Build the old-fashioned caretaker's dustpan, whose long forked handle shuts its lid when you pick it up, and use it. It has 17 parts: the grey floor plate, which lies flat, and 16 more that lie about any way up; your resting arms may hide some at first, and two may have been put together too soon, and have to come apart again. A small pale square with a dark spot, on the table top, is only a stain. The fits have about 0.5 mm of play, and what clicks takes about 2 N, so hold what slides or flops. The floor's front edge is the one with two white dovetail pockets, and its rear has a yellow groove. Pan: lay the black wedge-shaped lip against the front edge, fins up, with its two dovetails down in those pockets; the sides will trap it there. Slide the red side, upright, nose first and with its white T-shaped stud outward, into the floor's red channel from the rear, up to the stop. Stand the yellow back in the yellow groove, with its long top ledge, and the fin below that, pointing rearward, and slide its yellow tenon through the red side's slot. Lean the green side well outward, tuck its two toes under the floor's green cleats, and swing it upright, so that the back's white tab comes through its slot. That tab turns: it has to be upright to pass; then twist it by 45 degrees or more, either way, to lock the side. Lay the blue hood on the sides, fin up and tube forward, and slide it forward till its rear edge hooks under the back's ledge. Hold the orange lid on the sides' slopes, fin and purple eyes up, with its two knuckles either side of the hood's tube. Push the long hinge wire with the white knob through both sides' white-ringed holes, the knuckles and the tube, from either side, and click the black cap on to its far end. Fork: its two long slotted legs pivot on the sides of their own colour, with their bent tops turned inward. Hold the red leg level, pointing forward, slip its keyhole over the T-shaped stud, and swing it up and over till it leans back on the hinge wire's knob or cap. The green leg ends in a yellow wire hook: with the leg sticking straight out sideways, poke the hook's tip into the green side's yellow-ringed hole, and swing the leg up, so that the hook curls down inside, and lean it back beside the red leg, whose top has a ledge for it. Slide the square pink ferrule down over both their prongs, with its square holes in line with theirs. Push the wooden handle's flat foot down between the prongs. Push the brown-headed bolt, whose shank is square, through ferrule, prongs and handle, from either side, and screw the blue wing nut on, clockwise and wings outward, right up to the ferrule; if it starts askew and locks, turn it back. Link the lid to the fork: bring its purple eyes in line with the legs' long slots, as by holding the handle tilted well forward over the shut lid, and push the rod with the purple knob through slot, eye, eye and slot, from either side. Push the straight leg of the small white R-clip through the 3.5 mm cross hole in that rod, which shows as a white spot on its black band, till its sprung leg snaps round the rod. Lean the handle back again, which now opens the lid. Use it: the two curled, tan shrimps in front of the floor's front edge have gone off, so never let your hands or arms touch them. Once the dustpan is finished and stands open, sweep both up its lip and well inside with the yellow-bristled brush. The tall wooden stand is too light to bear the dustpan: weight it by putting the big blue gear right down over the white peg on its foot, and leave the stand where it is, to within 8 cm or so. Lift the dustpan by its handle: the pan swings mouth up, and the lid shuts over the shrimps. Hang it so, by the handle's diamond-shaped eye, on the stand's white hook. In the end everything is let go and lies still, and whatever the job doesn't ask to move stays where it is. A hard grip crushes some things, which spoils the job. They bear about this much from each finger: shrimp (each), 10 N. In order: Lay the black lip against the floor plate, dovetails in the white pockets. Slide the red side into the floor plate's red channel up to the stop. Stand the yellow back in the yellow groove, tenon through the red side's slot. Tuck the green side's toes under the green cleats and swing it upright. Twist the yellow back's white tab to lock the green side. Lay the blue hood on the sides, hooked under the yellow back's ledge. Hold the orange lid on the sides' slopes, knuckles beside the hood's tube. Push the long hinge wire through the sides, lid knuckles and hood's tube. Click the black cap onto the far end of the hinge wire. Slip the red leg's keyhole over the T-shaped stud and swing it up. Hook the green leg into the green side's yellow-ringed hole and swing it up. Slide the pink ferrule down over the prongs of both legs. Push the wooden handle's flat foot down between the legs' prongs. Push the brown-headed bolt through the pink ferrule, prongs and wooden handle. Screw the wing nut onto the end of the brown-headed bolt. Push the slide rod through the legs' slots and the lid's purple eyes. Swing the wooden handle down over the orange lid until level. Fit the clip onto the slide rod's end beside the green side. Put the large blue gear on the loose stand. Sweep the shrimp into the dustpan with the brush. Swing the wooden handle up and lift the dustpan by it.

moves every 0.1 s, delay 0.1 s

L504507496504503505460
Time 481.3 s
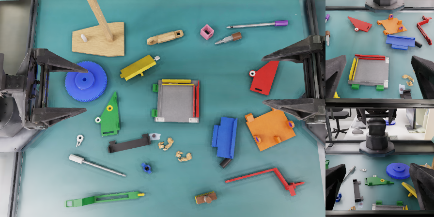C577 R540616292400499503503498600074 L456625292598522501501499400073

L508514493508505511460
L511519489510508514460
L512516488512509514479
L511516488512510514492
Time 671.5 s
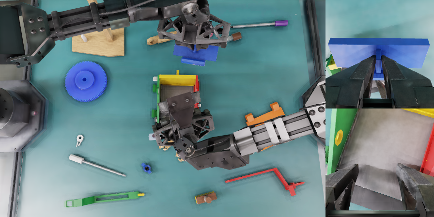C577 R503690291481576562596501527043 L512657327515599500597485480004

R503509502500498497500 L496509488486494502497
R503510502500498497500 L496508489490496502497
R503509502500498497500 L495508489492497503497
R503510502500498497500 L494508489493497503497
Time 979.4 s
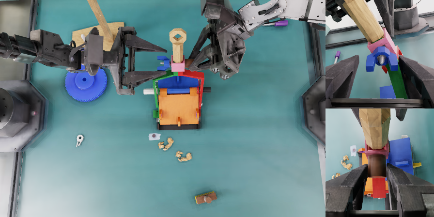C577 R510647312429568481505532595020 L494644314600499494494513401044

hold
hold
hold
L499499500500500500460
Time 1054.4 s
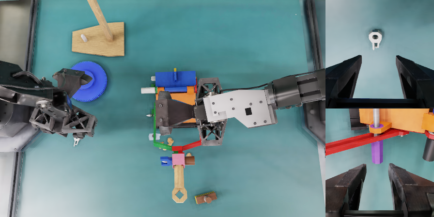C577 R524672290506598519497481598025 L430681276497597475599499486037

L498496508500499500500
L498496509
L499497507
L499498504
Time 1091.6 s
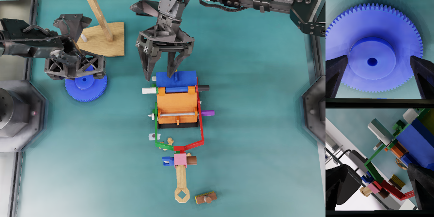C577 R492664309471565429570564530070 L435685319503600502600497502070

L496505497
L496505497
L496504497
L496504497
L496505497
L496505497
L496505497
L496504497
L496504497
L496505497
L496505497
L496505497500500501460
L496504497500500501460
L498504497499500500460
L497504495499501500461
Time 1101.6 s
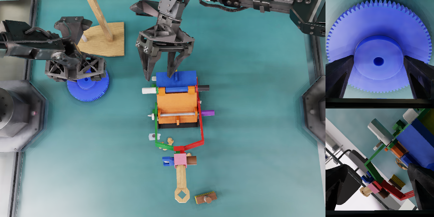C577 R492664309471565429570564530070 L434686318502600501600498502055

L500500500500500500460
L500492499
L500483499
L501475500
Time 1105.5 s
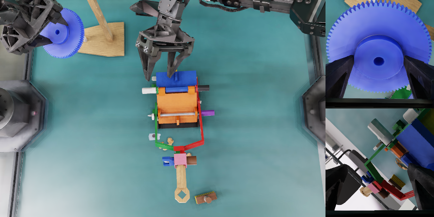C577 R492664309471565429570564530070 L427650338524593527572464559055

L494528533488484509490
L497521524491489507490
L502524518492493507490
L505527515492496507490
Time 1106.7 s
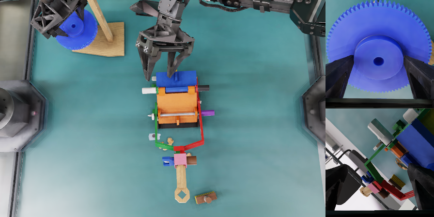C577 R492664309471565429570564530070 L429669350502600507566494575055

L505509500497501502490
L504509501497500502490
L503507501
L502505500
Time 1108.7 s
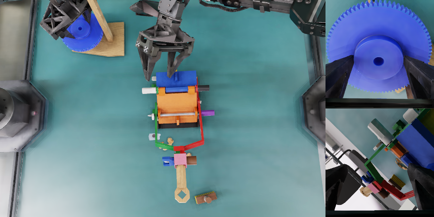C577 R492664309471565429570564530070 L432674350500600504566497575055

L496503497
L497502498
L498502499
hold
hold
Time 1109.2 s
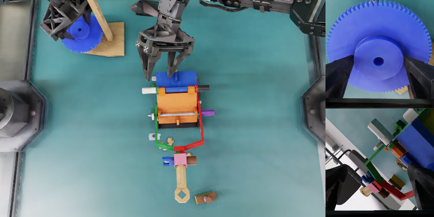C577 R492664309471565429570564530070 L431675350499600504566498575055

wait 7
L500503500
L500506500
L500506499
L500507499
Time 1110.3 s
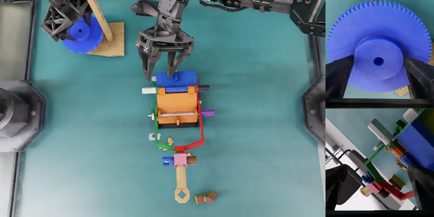C577 R492664309471565429570564530070 L431676350499600504567498575055

L500508500
L499507500
L500504500
hold
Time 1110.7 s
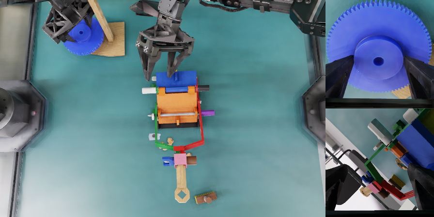C577 R492664309471565429570564530070 L431678350499600504567498574055

hold
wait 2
L500505500
L500509500
L500508501
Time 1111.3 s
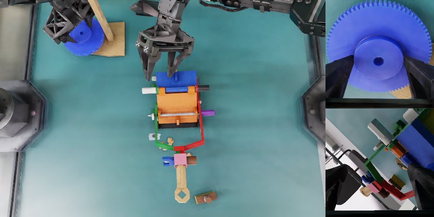C577 R492664309471565429570564530070 L431680350499600504567498574055

L500507501
L500507501
L500508501
L500508501
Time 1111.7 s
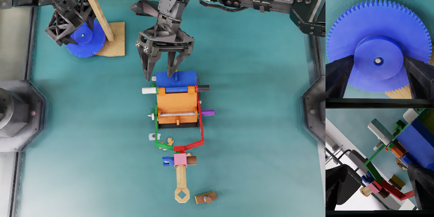C577 R492664309471565429570564530070 L431683350499600503567498574055

L500508501
L500505500
L500502500
hold
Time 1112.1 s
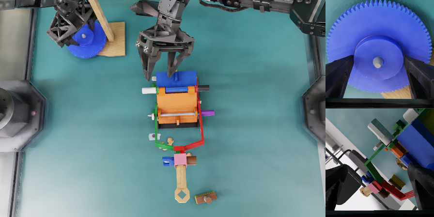C577 R492664309471565429570564530070 L431684350499600504567498574055

hold
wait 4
L499501500500500500514
L499501500500500500514
L500501500500500500512
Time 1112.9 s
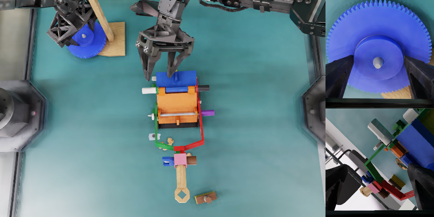C577 R492664309471565429570564530070 L431685350499600504567498574061

hold
hold
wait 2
L500487500
L500475500
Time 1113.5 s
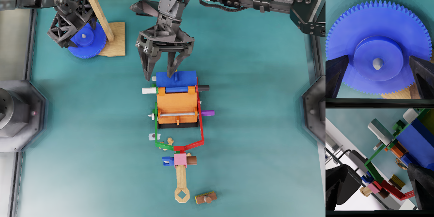C577 R492664309471565429570564530070 L431685350499600503567498575068

L503463501
L506458503
L506470503
L506482503502501498500
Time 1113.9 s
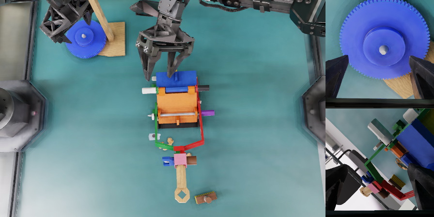C577 R492664309471565429570564530070 L430675349498600502566500575068

L505491502502502498500
L506492502502502498500
L506493502
L505494503
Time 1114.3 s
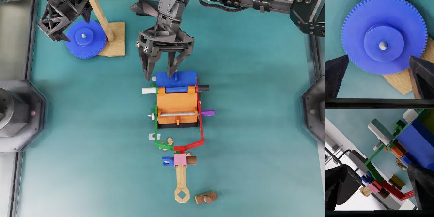C577 R492664309471565429570564530070 L430673349498600502566500575068

L505495502
L503497502
L502498501
hold
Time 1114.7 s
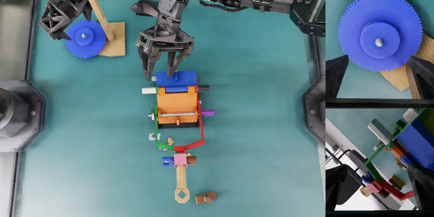C577 R492664309471565429570564530070 L431672350499600503567498574068

hold
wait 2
R492488502503499503460
R483476504506499506460
R473462494510498507474
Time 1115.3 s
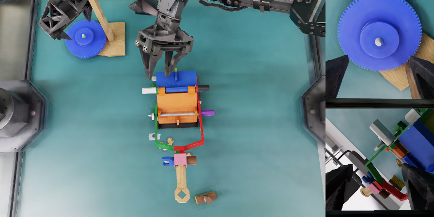C577 R490663310470566431569565532047 L431672350499600504567498574068

R469452483514496506493
R473457470514496503500
R481467463513496499500
R487473463512498497500
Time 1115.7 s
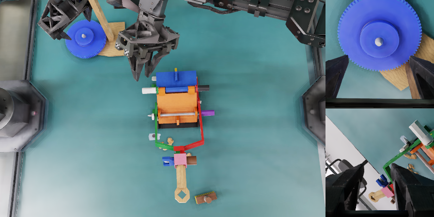C577 R481651302472575440567560544031 L431672350499600504567498574068

R491479476509499499500
R494484475509500498500
R496486471510502496500
R497486465512502494500
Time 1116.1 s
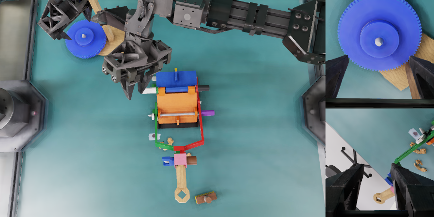C577 R479648293477582447570552549031 L431672350499600504567498574068

R498486470509500497500
R499489469509501497500
R501493470511504496500
R501493466513505495500
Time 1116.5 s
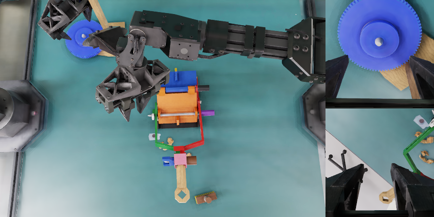C577 R479646281483589457574540553031 L431672350499600504567498574068

R501493474509502497500
R502495472509503498500
R504500473511506497500
R505500471513507496500
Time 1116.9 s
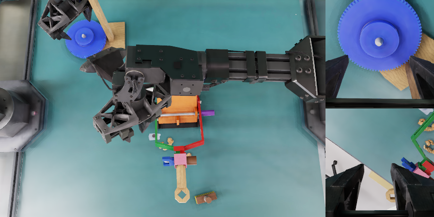C577 R481645269488595470580527553031 L431672350499600504567498574068

R508500462513506497500
R510502461514507498500
R509505468513507498500
R510504470514508499500
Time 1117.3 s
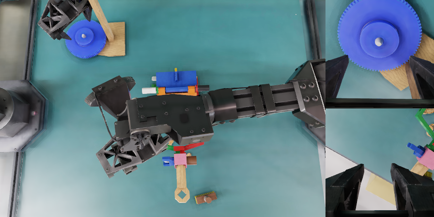C577 R484645256490598484584517551031 L431672350499600504567498574068

R511505471515510500500
R510506474514509501500
R513508472514508501500
R514507473515509503500
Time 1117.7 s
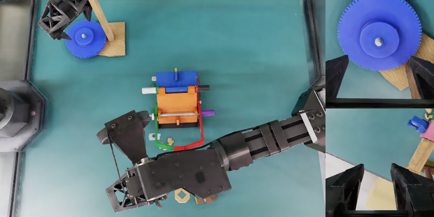C577 R489647244491600500589508544031 L431672350499600504567498574068

R512507478514508503500
R515508478514508504500
R518510478516509505500
R515509483514508504500
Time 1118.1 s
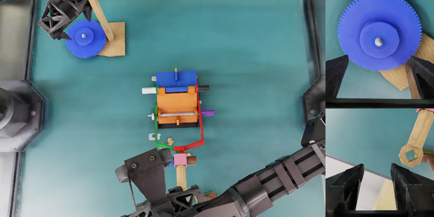C577 R495649233488598516593506536031 L431672350499600504567498574068

R520513482515507505500
R522516484517508506500
R517513489514506505500
R521515490515505505500
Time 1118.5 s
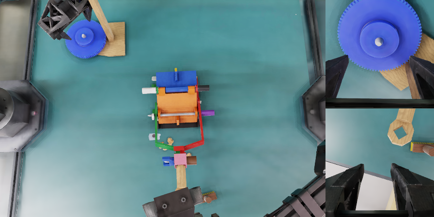C577 R504652223483593534596507529031 L431672350499600504567498574068

R525519494518506506500
R520518498516505506500
R522520501516503504500
R521522507516503502500
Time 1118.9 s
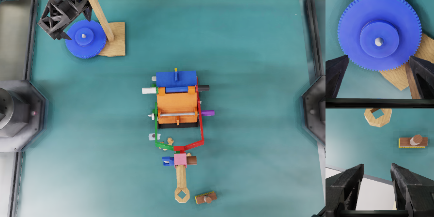C577 R511657220481586547596508525031 L431672350499600504567498574068

R519522512516503501500
R513517510512502501500
R509515512510502500500
R508513513509501499500
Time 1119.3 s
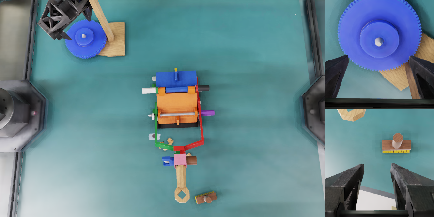C577 R519664221481578559597505524031 L431672350499600504567498574068

R506512514508501499500
R505511513508501500500
R504509511507501500500
R503509510506501500500
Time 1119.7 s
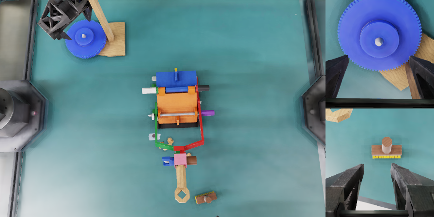C577 R521667224483575564597501524030 L431672350499600504567498574068

R503508509506501500500
R503508511506501500500
R503508510506501500500
R500505508505501501500
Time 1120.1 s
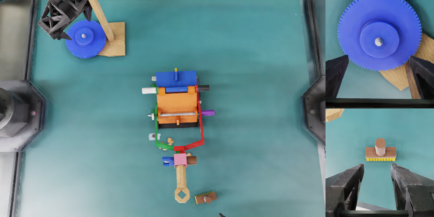C577 R523669225484574566597499524030 L431672350499600504567498574068

R499504507504501501500
R498503507503501501500
R499503507503501501500
R498503506503501501500
R498502506503501501500
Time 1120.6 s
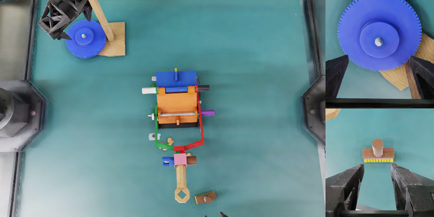C577 R523669225484573567597499524030 L431672350499600504567498574068

R498502505
R499502504
R499501502
hold
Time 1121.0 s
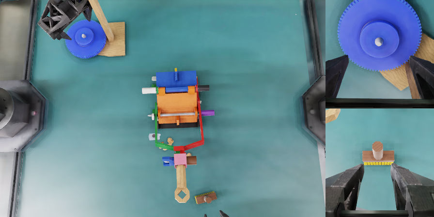C577 R523670226484571568597499524030 L431672350499600504567498574068

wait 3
R497505507
R496510511
R496510512
R497508511
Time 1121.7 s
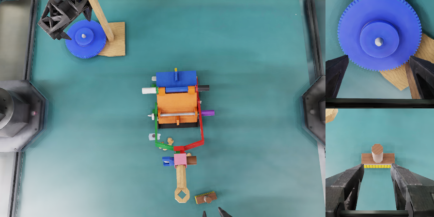C577 R522673229484571569597498524030 L431672350499600504567498574068

R497507510500501501500
R497505508
R497504508
R498504507
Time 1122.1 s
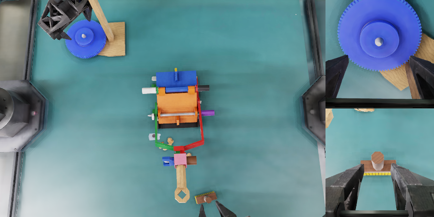C577 R522676231485570569597498523030 L431672350499600504567498574068

R498503506
R499503506
R498504506
R498503506
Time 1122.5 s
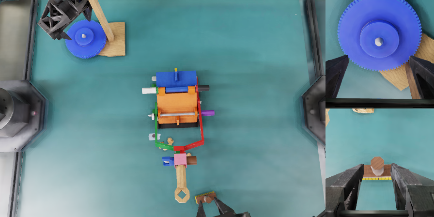C577 R521678233485570569597498523030 L431672350499600504567498574068

R499500504
R499499502
R499497501
R499497501
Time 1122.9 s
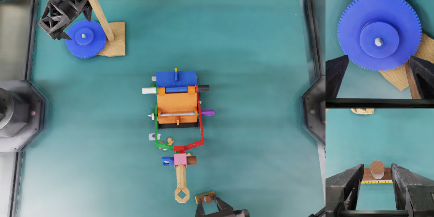C577 R521679234485570569597498523030 L431672350499600504567498574068

R499497501
R499497501
R500497500
R500497500
R500497500
R500497499
R500498499
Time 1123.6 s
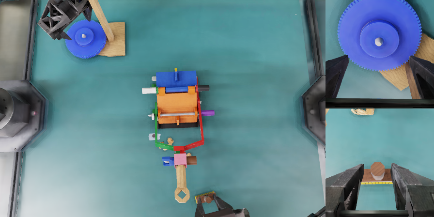C577 R521679235485570569597499523030 L431672350499600504567498574068

hold
hold
hold
R500500500500500499469
R500500500500500500469
